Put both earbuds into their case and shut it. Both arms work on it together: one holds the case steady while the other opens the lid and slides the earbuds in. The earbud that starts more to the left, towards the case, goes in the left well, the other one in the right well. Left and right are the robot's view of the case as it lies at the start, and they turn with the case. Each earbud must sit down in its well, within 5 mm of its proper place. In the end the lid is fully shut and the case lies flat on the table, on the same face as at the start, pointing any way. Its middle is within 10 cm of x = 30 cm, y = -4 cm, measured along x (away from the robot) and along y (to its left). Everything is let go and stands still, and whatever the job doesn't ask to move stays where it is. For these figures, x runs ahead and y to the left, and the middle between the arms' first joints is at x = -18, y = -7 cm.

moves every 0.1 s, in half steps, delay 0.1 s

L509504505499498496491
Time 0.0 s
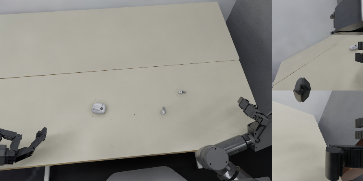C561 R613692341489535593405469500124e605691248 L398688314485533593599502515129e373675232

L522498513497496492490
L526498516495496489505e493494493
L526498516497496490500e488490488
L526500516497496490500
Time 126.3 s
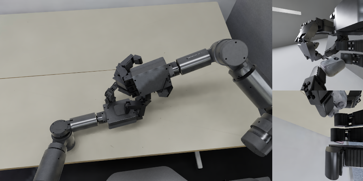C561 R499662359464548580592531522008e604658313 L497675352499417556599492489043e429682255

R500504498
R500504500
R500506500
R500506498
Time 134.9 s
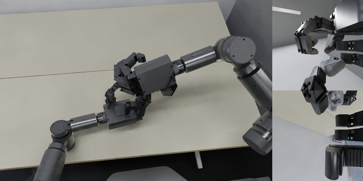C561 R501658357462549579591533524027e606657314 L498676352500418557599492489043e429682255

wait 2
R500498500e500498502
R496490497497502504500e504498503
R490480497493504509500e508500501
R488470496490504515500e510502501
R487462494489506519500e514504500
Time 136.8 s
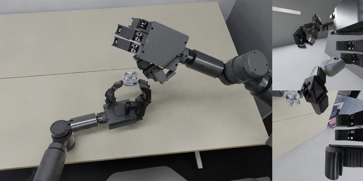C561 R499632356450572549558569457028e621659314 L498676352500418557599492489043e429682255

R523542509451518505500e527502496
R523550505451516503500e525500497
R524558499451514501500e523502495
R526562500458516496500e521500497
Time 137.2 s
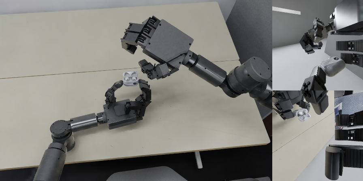C561 R505642358451585522547547425028e628659313 L498676352500418557599492489043e429682255

R525564494460514494500e519500497
R523560491466512495500e517500496
R522554489471510494500e514500498
R520544491477508493500e510500497
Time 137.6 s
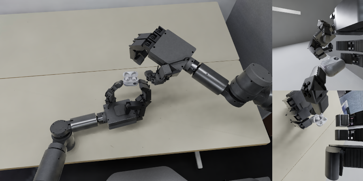C561 R510655357456590502540522411028e631659312 L498676352500418557599492489043e429682255

R514532490482504495500e508500499
R507518493490502499500e506500499
R502506498e502500500
hold
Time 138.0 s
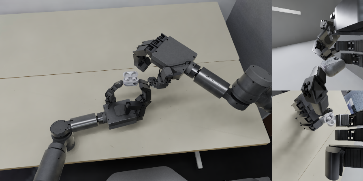C561 R512661355458591494537511408028e633659312 L498676352500418557599492489043e429682255

hold
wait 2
R500504502500500500540
R499510504500500500540
R499514504500500500540
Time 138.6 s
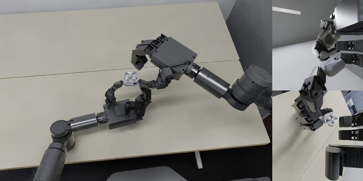C561 R512661355458591494537511408058e633660312 L498676352500418557599492489043e429682255

R499514504500500500540
R499516504500500500540
R500518502500500500523
R500522498500500500508
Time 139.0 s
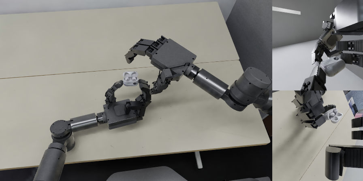C561 R513665356459591494537511408116e633662310 L498676352500418557599492489043e429682255

R500526498
R500518498
R501516496
R501522494
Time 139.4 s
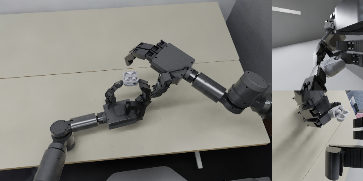C561 R513670356459591494537511408119e633665307 L498676352500418557599492489043e429682255

R501516496
R501510490e496518483
R501512482e495524477
R499508480
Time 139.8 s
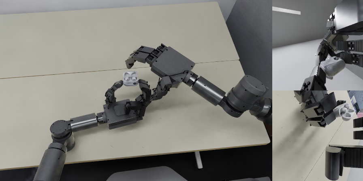C561 R513673354459591494537511408119e633668304 L498676352500418557599492489043e429682255

R501498482
R501494482
R501494482
R503494482
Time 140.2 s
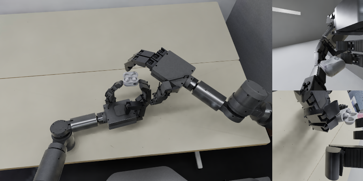C561 R513673351459591495537511408121e633670302 L498676352500417556599492489043e429682255

R501494482
R500496484
R500496484e496514485
R501496482e494516483
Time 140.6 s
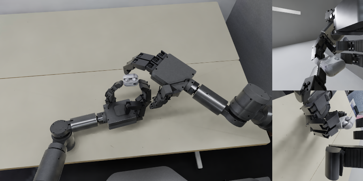C561 R513671346458591494537511408122e633671301 L498676352500418557599492489043e429682255

R501496480
R501498482
R501498482
R500490498
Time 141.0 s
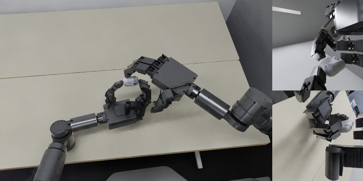C561 R513671343458591493537510408121e632674298 L498676352500418557599492489043e429682255

R500482512
R500478516
R500480516
R500480516
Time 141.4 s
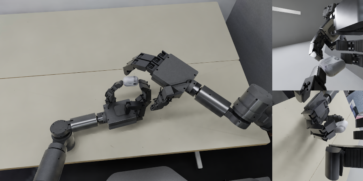C561 R513667344458591494537511408121e632672301 L498676352500418557599492489043e429682255

R497480518
R499478518
R500480516
R499490508
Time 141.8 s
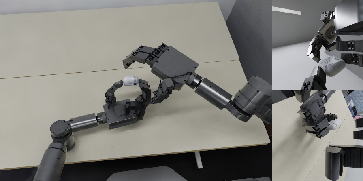C561 R513662347458591494538511408121e632667305 L498676352500418557599492489043e429682255

hold
hold
hold
R510494503 L498504500494500497500
R521490507 L496506499488500496500
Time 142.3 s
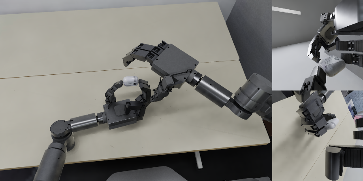C561 R513661349458591494537511408121e632666307 L498676352500418557599492489043e429682254

R525490508 L496504499488498496500
R523488507 L496506497488498496500
R523488507e530470514 L496506497488498496500
R519490507e526470514 L496506499490498499500
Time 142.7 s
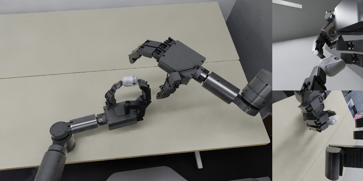C561 R518659350458591493537510408121e637662308 L497676352496423564599487491043e429683252

R521492509 L496506499490500499500
R523492509 L496506497488500496500
R525492510 L496506497488498496500
R525494510 L496506497488498496500
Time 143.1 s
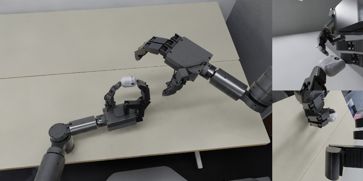C561 R523657352459591494537510408121e643657310 L496677352493429570598484493043e429683250

R525494510e531468507 L496506499486498496500
R519494507e525468510 L496506499490498497500
R522500513 L496506497490498497500
R522504513 L496506499488498496500
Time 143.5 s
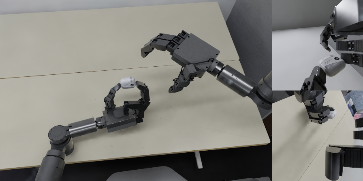C561 R527656354458591493537510408121e648653311 L495678352491435576598481496043e429684248

R522506513 L496506499488498496500
R522506513 L496506497486498496500
R524506514 L496508497486500498500
R519504511e518480499 L498506500492500499500
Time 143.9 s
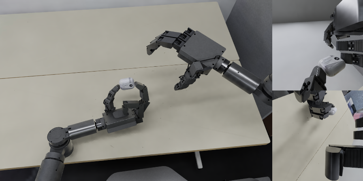C561 R532656357458591494537511408121e653650309 L494679352487444582597478500043e428685246

R516506512e516480500 L498504500492498497500
R522510515 L496506497488498496500
R522510515 L494506497486498496500
R522510515 L496506497486498496500
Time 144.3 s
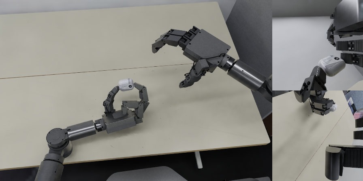C561 R536657360458591494537511408121e657648308 L493680352485451586597475503043e428686244

R522510513 L496506499488498496500
R517510510 L496506499490500497500
R516510512 L496506499490500499500
R520508513 L496506499488498498500
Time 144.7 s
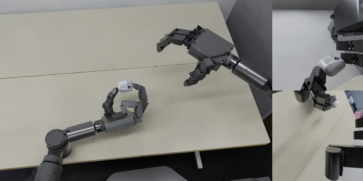C561 R540659362458591494537511408121e659648306 L493682351483459590596473506043e428686243

R522510513 L496506497488498496500
R520510515 L496506497488498496500
R520510515 L496506499488498496500
R517508510 L496504499490498497500
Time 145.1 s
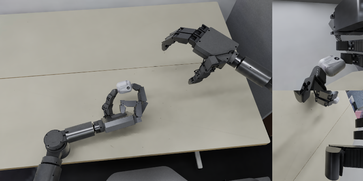C561 R545661366458591494537511408121e661648304 L492683351481469593595471510043e427686242

R517508510 L496504499490498497500
R520510513 L496506499488498496500
R522510515 L496506497488498496500
R522510515 L496506497488500496500
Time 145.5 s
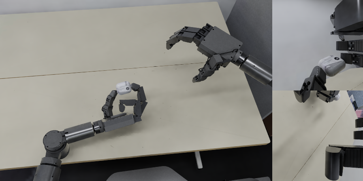C561 R549663368458591494537511408121e663649302 L491684351479478595594469514043e427687241

R522510515 L496506499486500496500
R517508510 L496504499490498499500
R507504505 L494510499482496495500
L490516499469496491500
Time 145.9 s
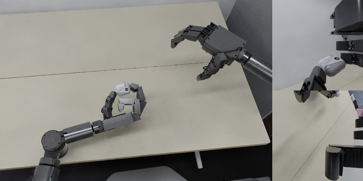C561 R553665371458591494537511408122e664649301 L490685351477489597593468518043e426687240

L488514496465496489500
L488514496467496489500
L488514498467496491500
L488514498467496491500
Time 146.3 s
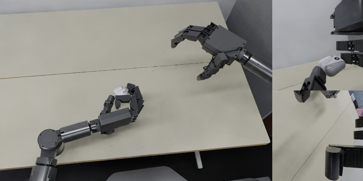C561 R553665371458591494537511408122e664649301 L488689350474513596590467529043e426687240

L488514498467494489500e509498509
L488514498467494489500e510496512
L488514498467496491500
L488514498467496491500
